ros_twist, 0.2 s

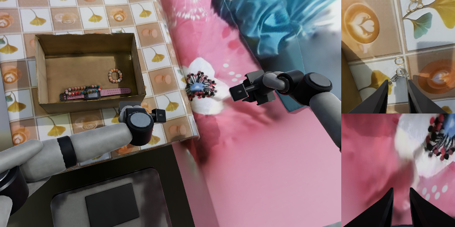R 349 -483 175, 0 1 -100, 100 7 0, 21. L 365 -103 41, 1 0 -100, -99 17 -1, 24. Camera 213 5 798, 19 -32 -93, -26 -93 27

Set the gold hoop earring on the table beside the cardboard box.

right_twist: {linear: {x: 0.000, y: 0.000, z: 0.000}, angular: {x: 0.00, y: 0.00, z: 0.00}}
right_gripper: {position: 0.021}
left_twist: {linear: {x: 0.001, y: -0.019, z: -0.014}, angular: {x: 0.00, y: 0.00, z: 0.00}}
left_gripper: {position: 0.024}
